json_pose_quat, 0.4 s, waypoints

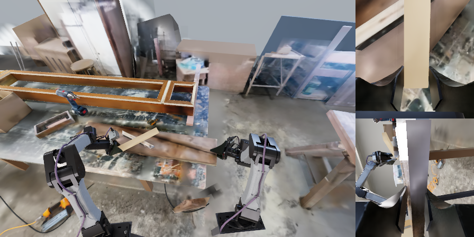R 378 -274 12, 57 79 -21, -8 -20 -98, 26. L 430 321 56, 31 -74 -60, -92 -39 0, 40. Camera -70 -33 852, 67 -3 -74, -8 -100 -3
{"right": {"position": [0.378, -0.274, 0.012], "rotation": [0.595, -0.745, 0.220, -0.207], "gripper": 0.026}, "left": {"position": [0.430, 0.321, 0.056], "rotation": [0.245, 0.745, -0.495, 0.374], "gripper": 0.040}}

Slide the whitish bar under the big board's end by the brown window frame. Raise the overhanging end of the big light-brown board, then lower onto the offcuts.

{"right": {"position": [0.378, -0.274, 0.014], "rotation": [0.593, -0.746, 0.217, -0.212], "gripper": 0.000}, "left": {"position": [0.396, 0.320, 0.083], "rotation": [0.237, 0.739, -0.508, 0.374], "gripper": 0.000}}
